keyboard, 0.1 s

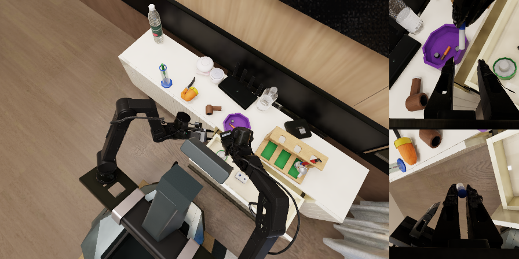R 138 840 256, -13 76 64, 29 65 -70, 8. L 78 850 269, 92 39 5, -13 42 -90, 26. Camera 1140, 0 94 33, 100 0 0

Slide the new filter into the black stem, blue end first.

R> x8 L> f1 s1
